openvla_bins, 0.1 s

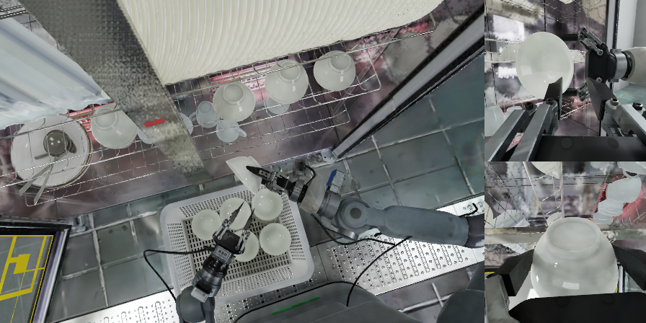R 13 24 856, -92 -38 10, 3 20 98, 95. L 13 123 850, 47 -88 -8, 87 47 -12, 31. Camera 1318, 0 -22 -98

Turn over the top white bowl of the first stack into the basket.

128 128 128 128 127 128 137 128 128 128 128 128 128 76
